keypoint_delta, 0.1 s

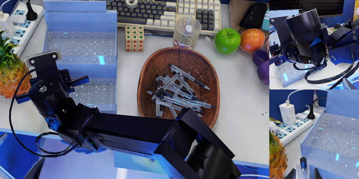R -193 603 448, -35 26 90, 93 -1 37, 21. L -195 539 211, 52 2 85, 85 1 -52, 88. Camera 724, 3 83 55, 100 -4 0

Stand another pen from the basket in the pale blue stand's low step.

R502500501495502499503501502 L500500500
